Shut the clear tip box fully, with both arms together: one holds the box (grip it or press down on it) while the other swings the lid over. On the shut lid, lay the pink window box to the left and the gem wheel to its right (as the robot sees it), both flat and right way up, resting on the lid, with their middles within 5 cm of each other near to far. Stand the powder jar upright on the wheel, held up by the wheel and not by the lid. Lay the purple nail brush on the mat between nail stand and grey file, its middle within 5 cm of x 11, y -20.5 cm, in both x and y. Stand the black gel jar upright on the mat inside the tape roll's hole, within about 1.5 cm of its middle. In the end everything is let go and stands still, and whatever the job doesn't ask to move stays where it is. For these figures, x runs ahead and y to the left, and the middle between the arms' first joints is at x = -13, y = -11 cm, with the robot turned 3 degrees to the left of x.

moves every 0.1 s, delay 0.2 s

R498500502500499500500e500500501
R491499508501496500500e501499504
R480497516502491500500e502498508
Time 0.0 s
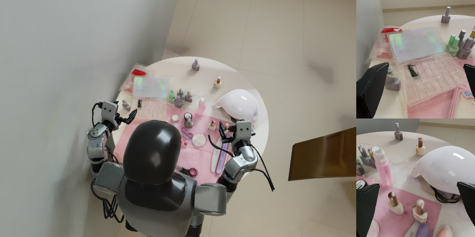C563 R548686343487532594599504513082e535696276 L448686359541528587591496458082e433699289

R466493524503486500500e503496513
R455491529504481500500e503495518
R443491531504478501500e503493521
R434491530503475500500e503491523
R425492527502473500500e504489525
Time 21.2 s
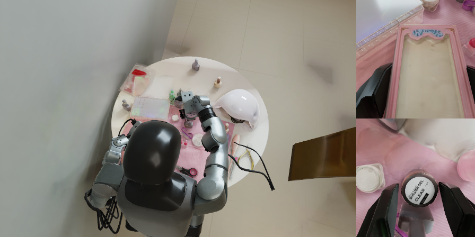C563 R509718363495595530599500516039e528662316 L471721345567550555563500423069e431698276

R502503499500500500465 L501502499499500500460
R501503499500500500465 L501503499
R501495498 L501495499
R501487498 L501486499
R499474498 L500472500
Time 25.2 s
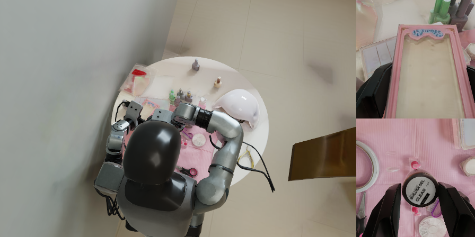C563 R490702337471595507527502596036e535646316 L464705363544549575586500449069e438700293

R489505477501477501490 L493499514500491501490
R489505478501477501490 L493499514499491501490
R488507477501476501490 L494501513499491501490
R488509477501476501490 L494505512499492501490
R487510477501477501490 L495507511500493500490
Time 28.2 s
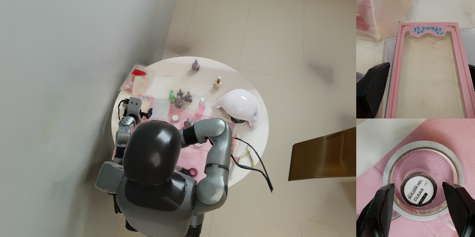C563 R479718310476595481443502582050e528651318 L458716375523551583597500474080e447701296

R498501500 L503499501
R498501500 L503499501
R498501500 L503499501
R498501500 L502499501
R498500501 L502499501
R498500501 L502499501
R498500501 L502499501
L502499501
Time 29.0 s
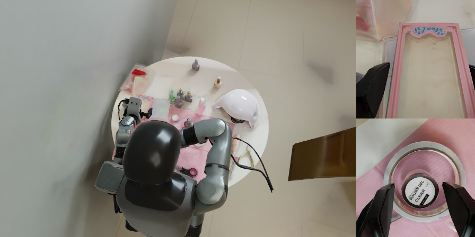C563 R479718310475595481443502582050e528651318 L458716375523551583596500474080e447701296

hold
hold
hold
hold
hold
hold
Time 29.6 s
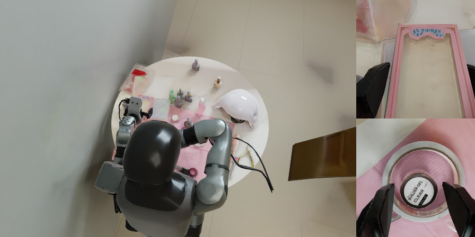C563 R479719310475595481444502583050e529651317 L459715375523550583596501473080e447701296

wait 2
R500488500 L500495500
R501477500 L500490500
R512474505500507502526 L500487499
R522478509498514506526 L499487499
R529488514498518508514 L497485498501500499500
R528496513498518509500 L496483497
R527500513498518510500 L493481495
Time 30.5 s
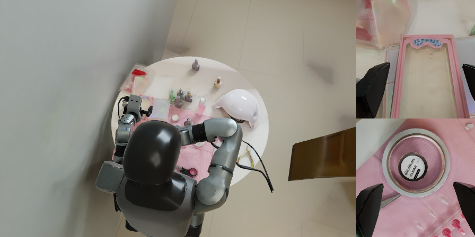C563 R484711315469594486454498589074e536647315 L459711375523550584596501473080e447700298

R528501515499518510500 L493480495501500499500
R528502516499517510500 L490483492502500498500
R528502517499517509500 L488486491503500498500
R529502519499518509500 L483490489505500498500
R529502519499519509500 L479494487505501498500
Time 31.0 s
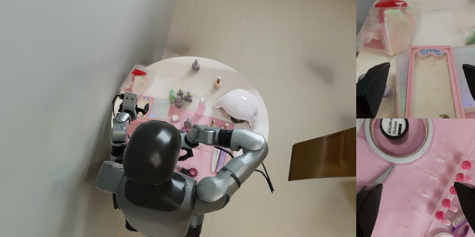C563 R498711322452588495484497599075e554648304 L456703374523547585596501473080e444699299

R529501520500519509500 L478494487506501497500
R527499519500518509500 L480492489506501497500
R517498514500512507500 L487494492505500498500
R514498511499511507500 L490496494504500499500
R514499510499510506500 L491498495
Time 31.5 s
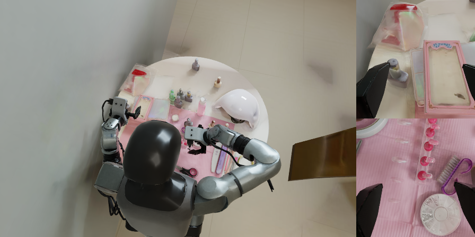C563 R511713330443582510513497599075e561650295 L448700368525540588596500472080e440700293

R515499510499511506500 L492500495502500499500
R512498509500509505500 L493500495
R508498507500507504500 L494500496
R507498506500506503500 L495500496501500499500
R507499505499505503500 L494500496
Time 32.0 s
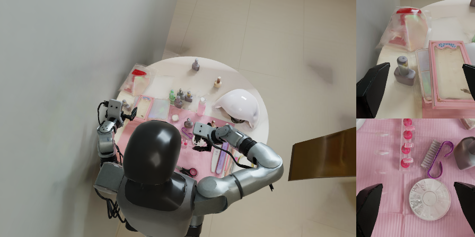C563 R517713334440578517526499597075e563651292 L445699367526537589596501472080e438701289

R508499505499506503500 L493500496
R508499505499506503500 L493501495501500499500
R507498505500506503500 L493501495
R506498504500504503500 L494501496
R504498503500503502500 L496502497
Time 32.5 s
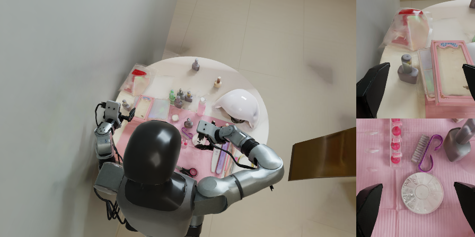C563 R519713336439576521533500595075e563652291 L443699366526535590596501472080e438701288

R502498502 L497502498
L498502498
L498503498
L498503498
L498503498
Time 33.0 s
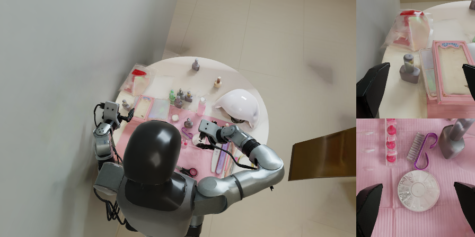C563 R521713337438575523535500594075e563652290 L442699365526534590596501472080e437701287

L498503498
L498503498
L498502499
hold
hold
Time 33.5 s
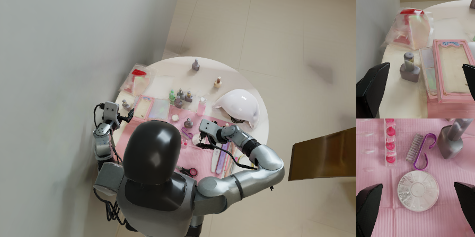C563 R521713337438575523536501593075e563652290 L442699365526534590596500472080e437701286

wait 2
R499510500
R498519501
R499523501
R501523501
R502519500
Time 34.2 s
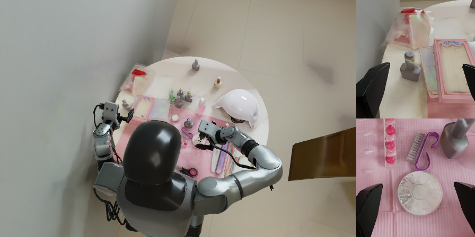C563 R520716337437574523536502593075e563654291 L441699365526535590596500472080e437701286

R501516499
R501510499
R500506499
R500503498500499499460
R500503498500499499460
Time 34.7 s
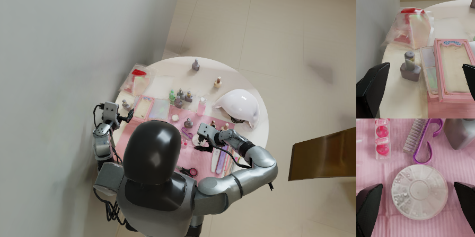C563 R520722337437574523537502593075e562658293 L441699365526535590596500472080e437701286

R500503497499499499460
R500504498499499499460
R500503497499499499460
R500503498500499499460
R503502496
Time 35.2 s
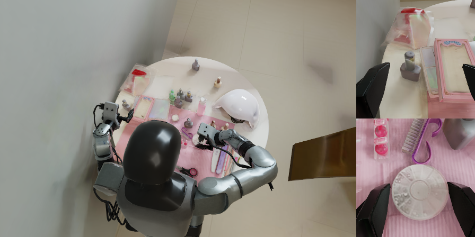C563 R520722337437574524537501593059e562658293 L441699365526535590596500472080e437701286

R507501494
R506499494
R501496495
R498490496
R498483497
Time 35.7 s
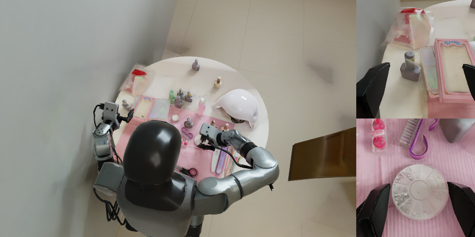C563 R522722337438574525537501593059e562657291 L441699365526535590596500472080e437701286

R497476498
R496471499
R496481498
R496492498
R496498498
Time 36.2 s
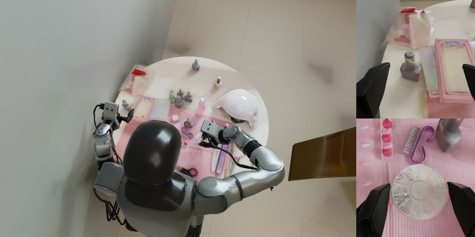C563 R523713337439575524537500593059e563652290 L441699365526535590596500472080e437701286

R498499500
R497499500
R498499500
R498499500
R498499500
R498499500
R498499500
R498499500
R499499501
hold
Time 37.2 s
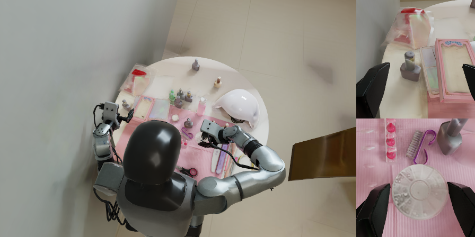C563 R522712336438575523536501593059e564651289 L441699365526535590596500472080e437701286

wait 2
R494491501
R489483502500501500490
R476484504499503500490
R467490505499504500490
R465495505499504500490
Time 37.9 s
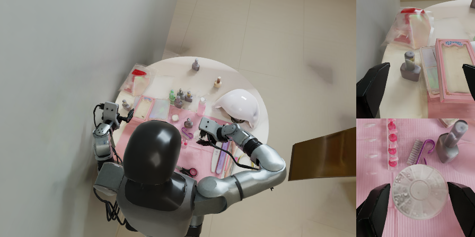C563 R520709337438575523535500594059e564650289 L441699365526535590596500472080e437701286

R466496508499505500490
R466496513499505500490
R468496514499505500490
R472497520499506499490
R474498527500506499490
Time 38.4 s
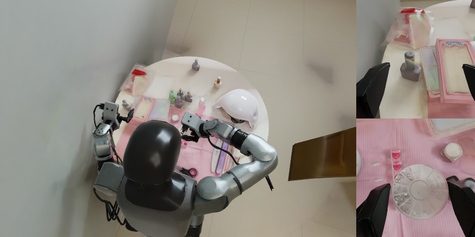C563 R504706340438574526540501592059e559650298 L441699365526535590596500472080e437701286

R477499529500506499490
R480499531500507499490
R480499534501507499490
R481498534501506499490
R482499535501506499490
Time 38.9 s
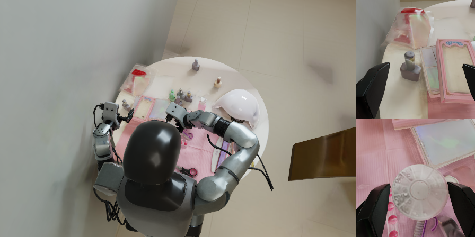C563 R489705351440575529546502589059e547653310 L441699365526535590596500472080e437701286

R482499536501506499490
R484500534501506499490
R489507531502506499490
R494512526502505499490
R497513521502504498490
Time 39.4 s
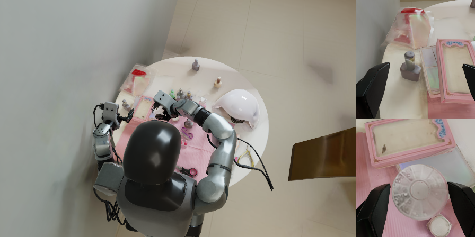C563 R478706364442575532551503586059e531655317 L441699365526535590596500472080e437701286

R504515514502503497490
R506516507501502497490
R506515503
R504513502
R504511502
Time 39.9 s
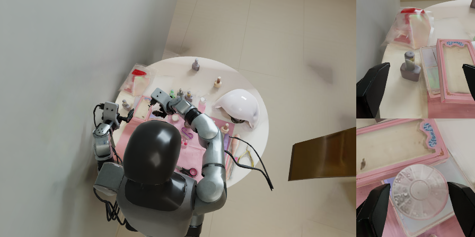C563 R475711369443574535555503583059e522659317 L441699365526535590596500472080e437701286

R505510500501499497490
R506513499500500496490
R506516497499500496490
R508516497498500496490
R508516496498500495490
